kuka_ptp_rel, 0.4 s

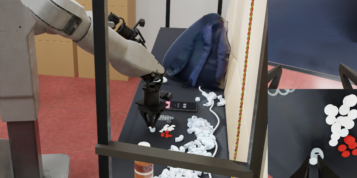R joints -56 -55 94 73 -44 -48 27, 547 -402 27, 0 1 -100, 70 -71 -1, 12. L joints -6 9 -1 -98 1 40 0, 593 280 118, 78 6 -62, -3 -99 -14, 89. Torso joints -202. Base. Camera 365 -1785 781, 8 91 -40, 100 -9 0

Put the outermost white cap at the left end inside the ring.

R: PTP_REL {A1 -0.42, A2 0.12, A3 0.00, A4 -0.50, A5 0.28, A6 0.01, A7 0.51}
R: GRIP(6.7)
L: GRIP(89.2)
